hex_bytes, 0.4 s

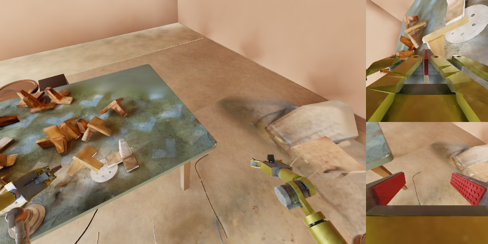R 412 810 493, 0 69 72, 100 -1 0, 83. L -605 764 418, 8 55 83, 50 69 -51, 0. Base. Camera 915, 0 72 69, 100 0 0

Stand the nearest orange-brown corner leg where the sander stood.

8008008008008008000007F688C88488580067E3208008007FE
